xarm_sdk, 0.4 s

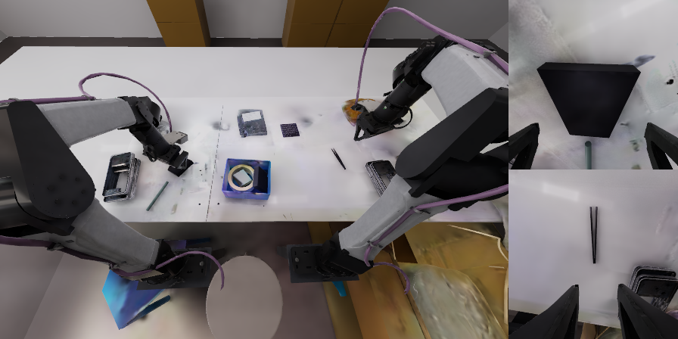R 366 -395 153, 0 -1 -100, 26 -97 1, 31. L 337 285 54, -1 1 -100, -40 -91 0, 88. Camera 53 -6 550, 44 -3 -90, -3 -100 2
right.set_servo_cartesian([366.3, -394.8, 153.4, 179.7, 0.2, 15.0])
right.set_gripper_position(295)
left.set_servo_cartesian([336.6, 284.8, 54.0, -179.8, 0.6, -23.9])
left.set_gripper_position(838)

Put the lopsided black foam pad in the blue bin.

right.set_servo_cartesian([366.3, -394.8, 153.4, 179.6, 0.2, 15.0])
right.set_gripper_position(292)
left.set_servo_cartesian([338.7, 286.2, 36.9, -179.5, 0.3, -23.9])
